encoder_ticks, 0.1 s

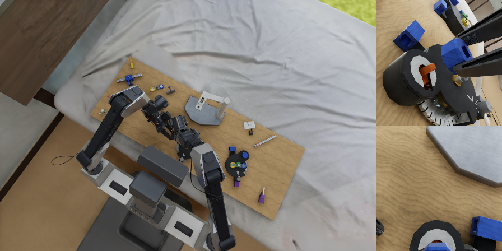R joints 52 138 -104 29 -20 21, 326 38 101, 24 11 -96, 44 -90 1, 29. L joints -14 134 -65 6 -57 31, 295 102 76, -24 -84 -49, -58 -28 77, 71. Camera 148 -81 1229, 20 11 -97, 49 -87 0
2640,3624,870,2383,1819,2287,29,1884,3577,1310,2115,1403,2406,71

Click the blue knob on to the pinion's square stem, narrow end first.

2632,3639,856,2383,1827,2279,0,1884,3577,1310,2115,1403,2406,71
